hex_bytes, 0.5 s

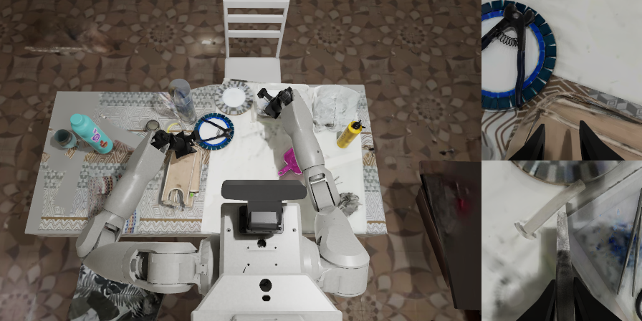R 148 1330 726, -32 93 17, 58 5 81, 15. L -198 1286 520, 52 84 17, 27 2 -96, 30. Camera 1409, 1 94 34, 100 -1 0

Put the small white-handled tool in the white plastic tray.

81CAED9D274C8429DAFFF800800800800800800A86
